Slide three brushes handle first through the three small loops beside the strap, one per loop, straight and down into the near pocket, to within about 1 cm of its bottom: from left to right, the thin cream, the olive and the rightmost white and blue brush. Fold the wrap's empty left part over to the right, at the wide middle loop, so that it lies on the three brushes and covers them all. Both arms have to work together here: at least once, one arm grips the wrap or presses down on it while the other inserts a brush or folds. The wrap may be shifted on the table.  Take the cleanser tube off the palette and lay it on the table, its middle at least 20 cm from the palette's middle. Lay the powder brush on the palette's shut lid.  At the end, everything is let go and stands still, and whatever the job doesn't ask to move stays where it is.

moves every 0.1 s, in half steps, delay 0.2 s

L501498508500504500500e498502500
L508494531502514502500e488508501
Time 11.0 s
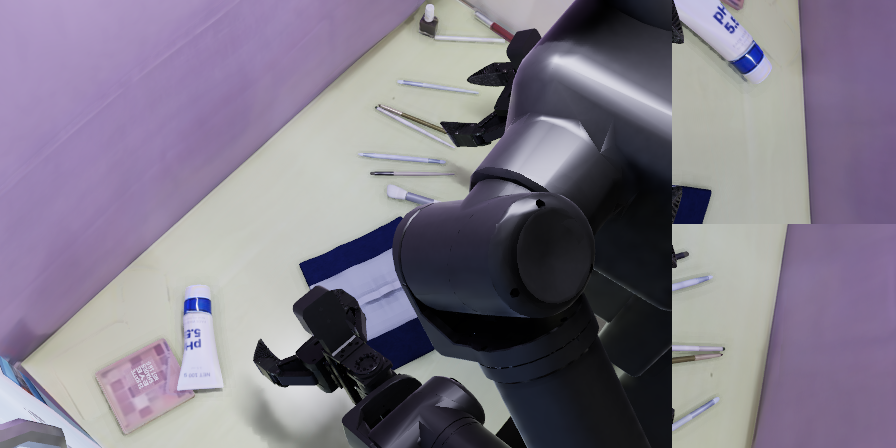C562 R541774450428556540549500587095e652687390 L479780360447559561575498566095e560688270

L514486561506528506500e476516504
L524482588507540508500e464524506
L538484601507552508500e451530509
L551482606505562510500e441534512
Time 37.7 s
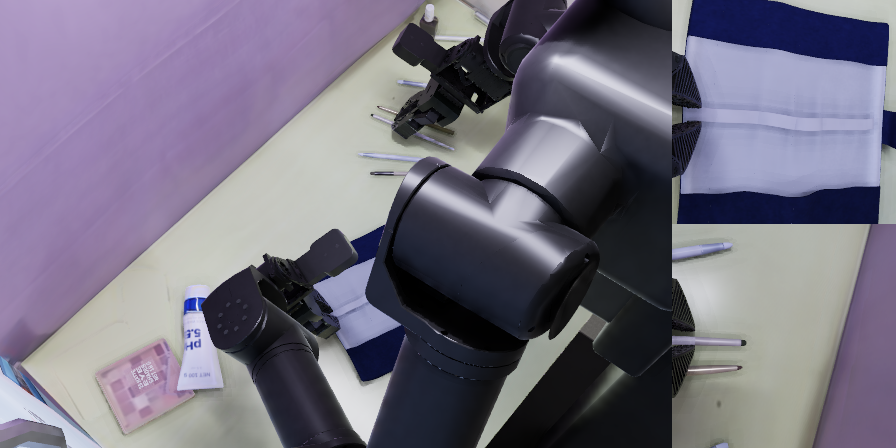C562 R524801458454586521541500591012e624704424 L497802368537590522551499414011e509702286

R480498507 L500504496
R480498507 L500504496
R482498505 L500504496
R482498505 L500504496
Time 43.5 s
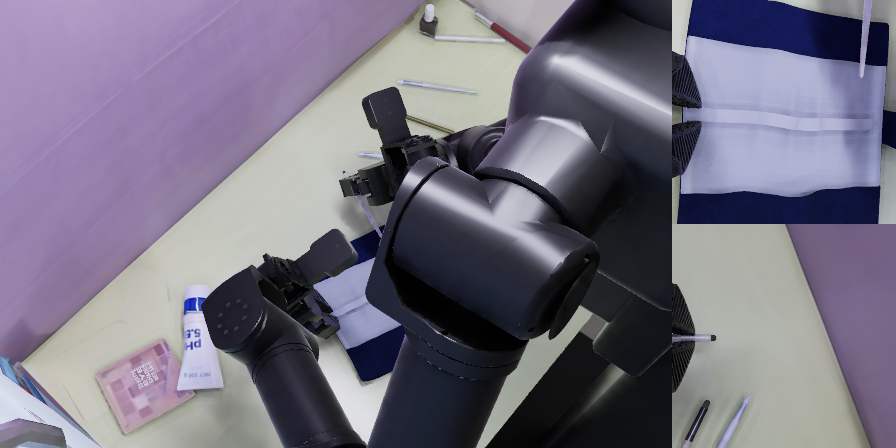C562 R505788421462581544587515547005e607709419 L497802368537590522551499414011e509702286

R496496500 L500504496
R496498500 L500504496
L500504496
L500504496
L500504496
L500504496
R504518494502500502496 L500504496
R509532489 L500504496
R517536483502500498496 L500504496
R513530487 L500504496
R511524489502502500496 L500504496
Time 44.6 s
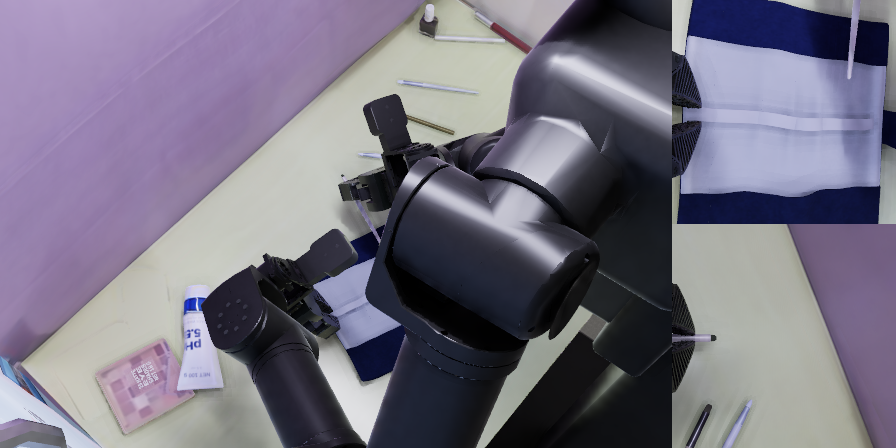C562 R506792420461580546587516547005e607709417 L497802368537590522551499414011e509702286

R508520493 L500504496
R509516491e494500504 L500504496
R507514492e492500507 L500504496
R504512498504498500496 L500504496
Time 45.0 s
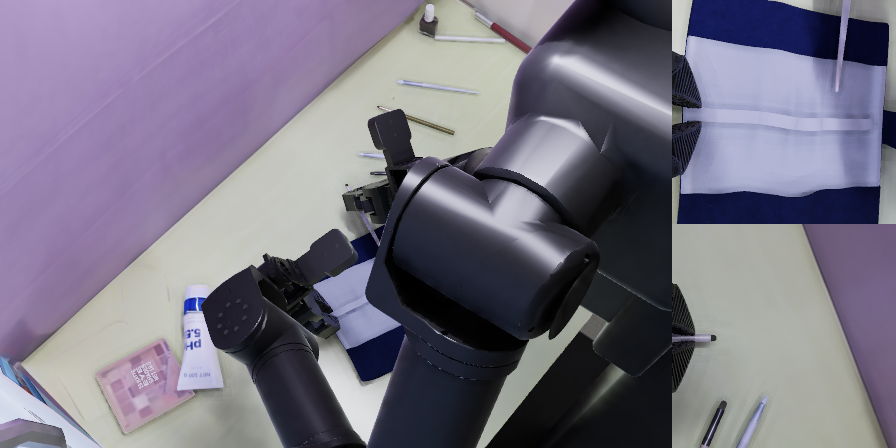C562 R507796418461580546588516546005e606710414 L497802368537590522551499414011e509702286

R504514500 L500504496
R502512496502500502496 L500504496
R502508496 L500504496
R504504494 L500504496
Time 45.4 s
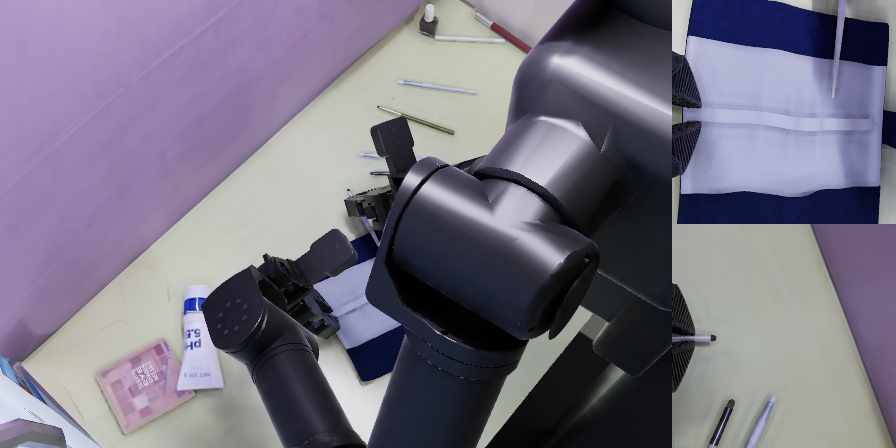C562 R507798418460578548587516546005e605710415 L497802368537590522551499414011e509702286

R504502496 L500504496
R504502496 L500504496
R504502498 L500504496
R504502498 L500504496
R504502498 L500504496
L500504496
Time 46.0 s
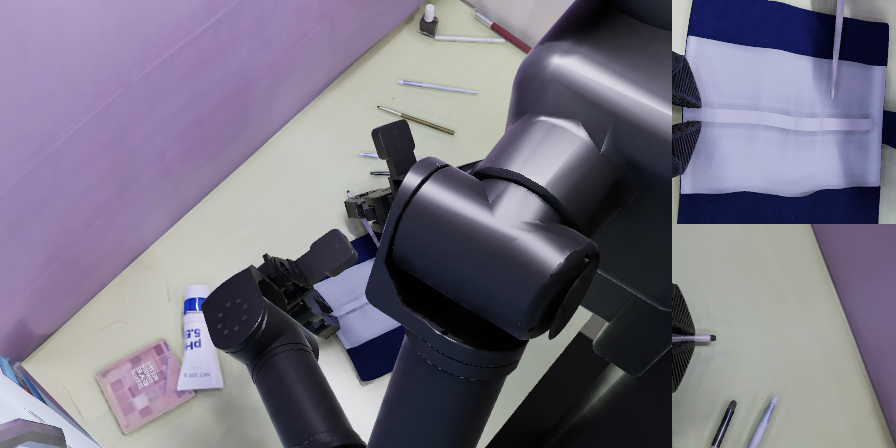C562 R508799418460578548587516546005e605710414 L497802368537590522551499414011e509702286

L500504496
L500504496
L500504496
R502502496 L500504496
R507502490 L500504496
R507502488 L500504496
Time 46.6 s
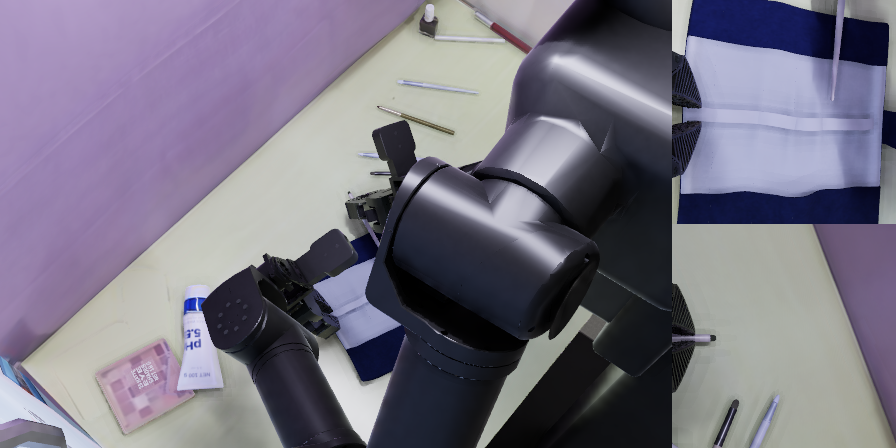C562 R508799418460578548587516546005e605710414 L497802368537590522551499414011e509702286

R507502486 L500504496
R505502486 L500504496
R505502486 L500504496
R507502486e492500505 L500504496
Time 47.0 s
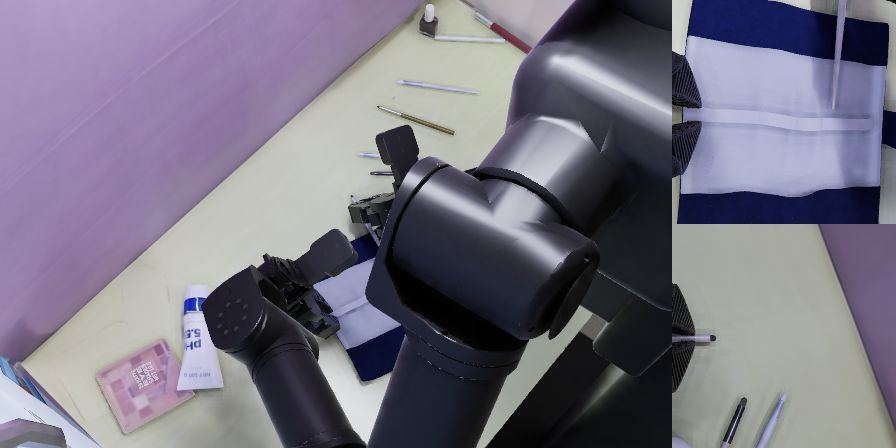C562 R509799416460578548587516547005e606710413 L497802368537590522551499414011e509702286

R507502486e492500507 L500504496
R501500492 L500504496
R502500494500502500496 L500504496
R505500490 L500504496
